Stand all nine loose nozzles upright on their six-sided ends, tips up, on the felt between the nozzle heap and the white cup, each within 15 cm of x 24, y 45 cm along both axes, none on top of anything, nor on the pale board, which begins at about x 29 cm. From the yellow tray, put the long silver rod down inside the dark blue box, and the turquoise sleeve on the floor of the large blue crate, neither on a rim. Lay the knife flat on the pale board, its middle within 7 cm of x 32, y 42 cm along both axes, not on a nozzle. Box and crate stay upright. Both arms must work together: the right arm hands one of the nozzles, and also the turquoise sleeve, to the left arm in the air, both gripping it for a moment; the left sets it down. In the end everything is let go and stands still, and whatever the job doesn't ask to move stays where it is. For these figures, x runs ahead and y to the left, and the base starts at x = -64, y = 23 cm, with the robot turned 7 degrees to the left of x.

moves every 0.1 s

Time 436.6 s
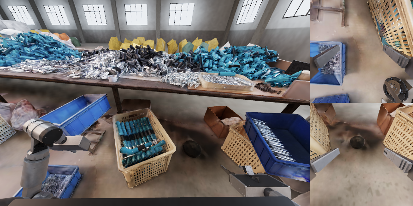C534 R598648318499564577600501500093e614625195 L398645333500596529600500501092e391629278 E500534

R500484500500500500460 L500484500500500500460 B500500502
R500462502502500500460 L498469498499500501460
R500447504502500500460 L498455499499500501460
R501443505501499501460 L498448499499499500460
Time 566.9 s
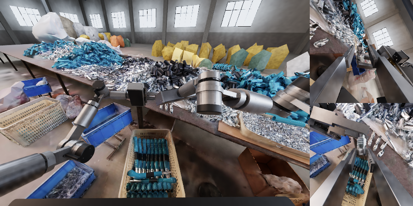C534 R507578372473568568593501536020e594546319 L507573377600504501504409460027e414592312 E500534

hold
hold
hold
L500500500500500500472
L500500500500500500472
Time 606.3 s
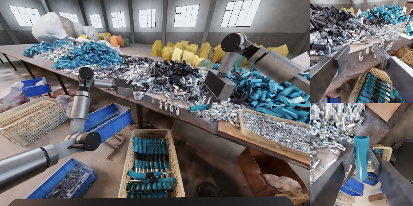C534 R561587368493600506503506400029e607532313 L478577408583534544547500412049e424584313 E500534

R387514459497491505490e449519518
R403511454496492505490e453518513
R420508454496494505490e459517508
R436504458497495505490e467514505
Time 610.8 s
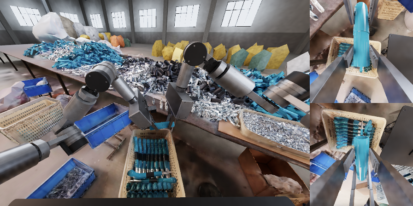C534 R512591341483598496516499401029e583542319 L498592339549587508517500401029e414575319 E500534

L500499500500500500471
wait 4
R500499500500500500521
R500499500500500500521
R500500500500500500518
R500500500500501500505
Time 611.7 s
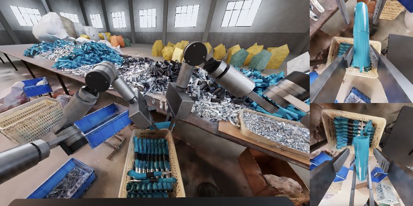C534 R512591341483598496516499401049e583542319 L498592339549587508517500401029e414575319 E500534

hold
hold
hold
R500491500
R501482500
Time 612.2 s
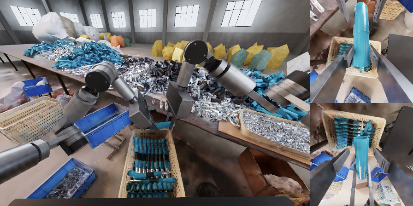C534 R512589341483598496515499401049e582540318 L498592339549587508517500401029e414575319 E500534

R502469501
R503459501
R502468500
R501480500
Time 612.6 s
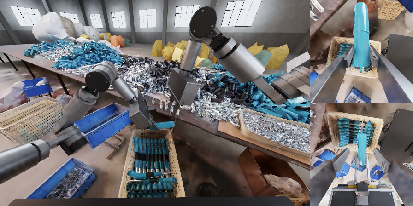C534 R513575342482598497515500401049e579532316 L498592339549587508517500401029e414575319 E500534

R500490500
R500497500
hold
hold
L492502515500496499490e493504500
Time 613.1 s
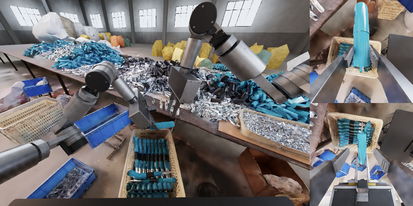C534 R513574342483598497515499401049e579531315 L498592340550586509517500402029e412576319 E500534

L467510554500485496490e475514499
L427523597501472495490e453525496
L378538622503462498490e438531490
L417526572503477500490e462518492
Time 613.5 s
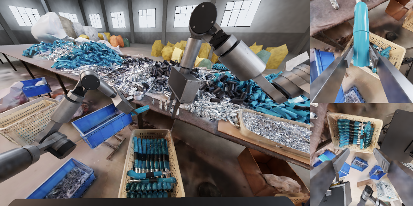C534 R513574342483598497515499401049e579531316 L464602378546583531555501416029e394585316 E500534

L393531562503476503490e458518487
L325544577505464508490e440522477
L374532545503474507490e459514483
L384524522502479508490e465510482
